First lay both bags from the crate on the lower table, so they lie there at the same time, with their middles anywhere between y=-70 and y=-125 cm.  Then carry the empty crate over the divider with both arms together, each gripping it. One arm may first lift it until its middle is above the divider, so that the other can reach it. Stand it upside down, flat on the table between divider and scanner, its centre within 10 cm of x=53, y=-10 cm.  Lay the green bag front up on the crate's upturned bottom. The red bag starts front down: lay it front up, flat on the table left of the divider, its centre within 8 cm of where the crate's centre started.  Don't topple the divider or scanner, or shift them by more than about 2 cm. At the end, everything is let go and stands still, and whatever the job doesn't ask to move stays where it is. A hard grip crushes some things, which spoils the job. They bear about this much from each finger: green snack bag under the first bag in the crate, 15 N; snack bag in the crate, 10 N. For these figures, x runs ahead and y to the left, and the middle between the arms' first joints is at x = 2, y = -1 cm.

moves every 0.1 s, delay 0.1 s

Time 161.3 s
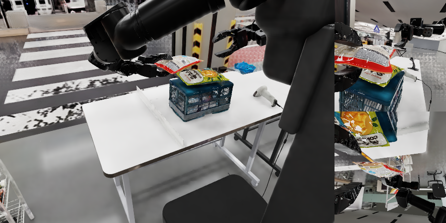C534 R561574503408533478468406490060e681535474 L503590484579523557489597477046e474532391

R533489508 L476495494497511516500
R525492506 L478496494497511516500
R519495506 L478496494497511516500
R510498503 L479497493497512516500
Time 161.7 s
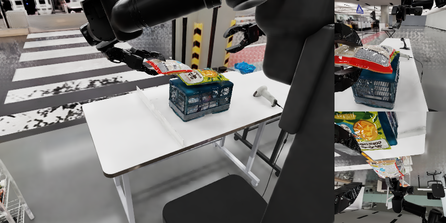C534 R571570506408533478468406490060e686529473 L494590480579544542463590476046e472522399

R504500502 L479497493497512516500
L479498492497512517500
L479498491497512517500
L480498491497512516500
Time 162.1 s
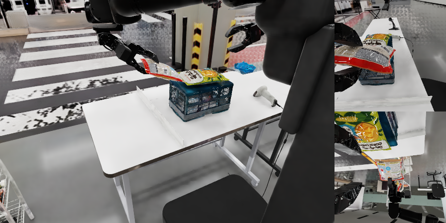C534 R572570506408534478468406490060e687528473 L485590476572564526439577480046e472513405

L480498492496512516500e501476510
L481499492496512517500e501477508
L479501490497512517500
L481503491498511517500
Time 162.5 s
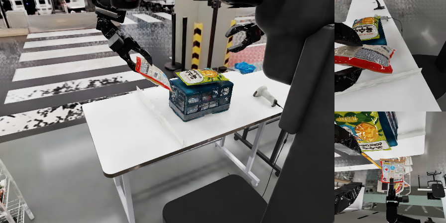C534 R572570506408534478468406490060e687528473 L477590472558581511420559489046e472506407

L482504491498509518500
L484505491499508517500
L486506492500508517500
L488509492500508518500e494491490
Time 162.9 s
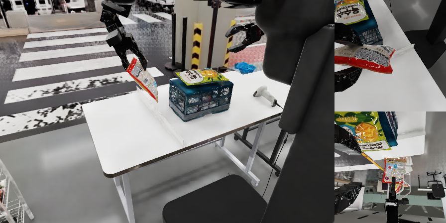C534 R572570506408534478468406490060e687528473 L469594468532595502405532499046e470503404

L491510493501507518500e494492489
L489513491501506519500
L491514491502506518500
L495516492502506518500
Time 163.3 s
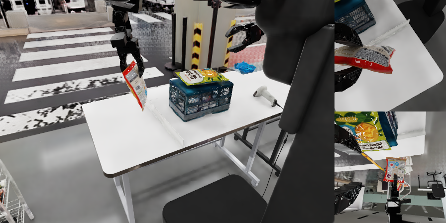C534 R572570506408534478468406490060e687528473 L464600465503600503400503508046e468504399

L495517491502505518500
L496518492503505518500
L495518492503505518500e497505491
L496518491502505518500e498505494
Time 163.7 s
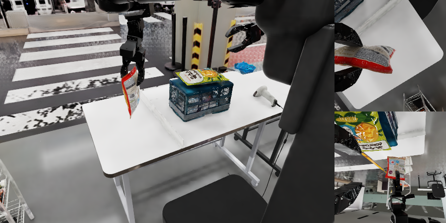C534 R572570506408534478468406490060e687528473 L461607463476597507404475514046e467509395

L492518489502505520500
L494520490502505519500
L497522488501505518500
L498523491502505518500
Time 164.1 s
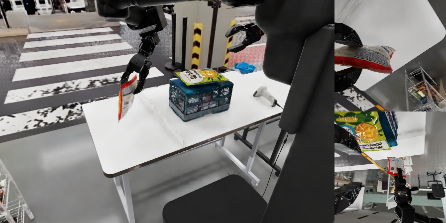C534 R572570506408534478468406490060e687528473 L457612460452587512415450518046e468514395

L499525492503504518500
L499530493503503519500
L500533493503502518500
L500538494503501518500
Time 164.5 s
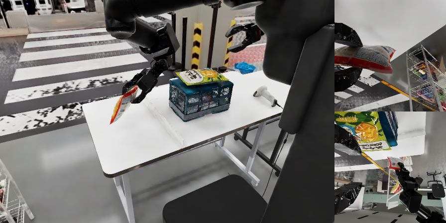C534 R572570506408534478468406490060e687528473 L456623459431569519433428518046e473525397

L499540495504500519500
L500536495504500517500
L499531494503500514500
L497522496502500511500
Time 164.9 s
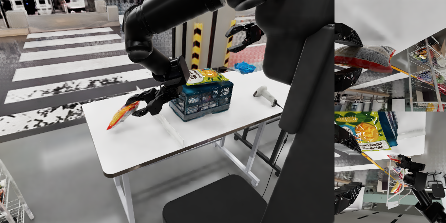C534 R572570506408534478468406490060e687528473 L456637458416549524453413513046e483539402

L498516496501500508500
L498507498501499504500
L498502499
L498499500
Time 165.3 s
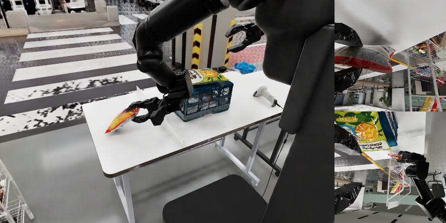C534 R572570506408534478468406490060e687528473 L456641457413543524458410512046e489545404

hold
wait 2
L499508501501500503500
L499517500501500505500
L501522498500501506500
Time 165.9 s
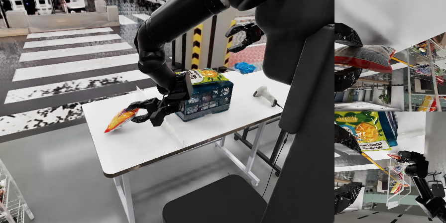C534 R572570506408534478468406490060e687528473 L456644458412540524461408511046e492548404

L499521497501500506500
L498513497501500504527
L499506497499500501527
L499502498499500500520
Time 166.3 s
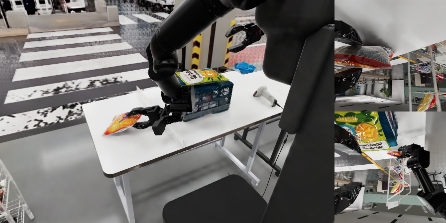C534 R572570506408534478468406490060e687528473 L455649457410535525467406510065e500553406

L500501501500500500508
L503505500498500494500
L507509498497500489500
L516503496498500493500
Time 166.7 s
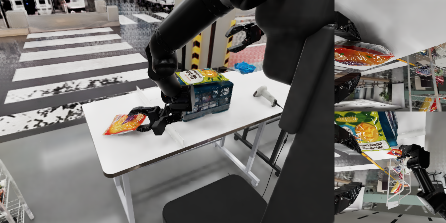C534 R572570506408534478468406490060e687528473 L457651456413543523459410512072e499552405

L526498494
L534499492
L534500490
L533496490500501498500
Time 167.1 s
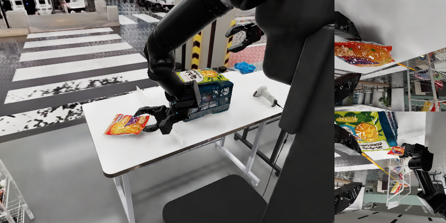C534 R572570506408534478468406490060e687528473 L468650454413543523458410512072e496552404

L532492491499501497500
L522476493497503493500
L515461496496505490500
L510449501497506489500
